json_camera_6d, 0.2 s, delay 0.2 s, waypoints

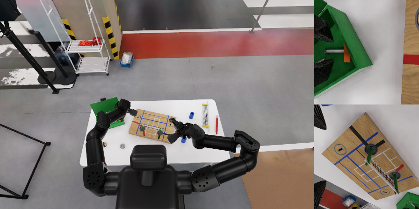R 122 168 1243, -27 4 96, -54 -83 -12, 95. L -353 113 1455, -39 44 81, -20 82 -54, 36. Camera 1327, -1 -55 -84
{"right": {"position": [0.122, 0.168, 1.243], "rotation": [-0.796, 0.555, -0.243, -0.544, -0.831, -0.118], "gripper": 0.095}, "left": {"position": [-0.353, 0.113, 1.455], "rotation": [0.900, 0.369, 0.233, -0.197, 0.821, -0.536], "gripper": 0.036}}

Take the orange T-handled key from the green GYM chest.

{"right": {"position": [0.081, 0.159, 1.237], "rotation": [-0.588, 0.769, -0.248, -0.722, -0.638, -0.267], "gripper": 0.088}, "left": {"position": [-0.366, 0.125, 1.476], "rotation": [0.900, 0.369, 0.234, -0.196, 0.820, -0.538], "gripper": 0.024}}
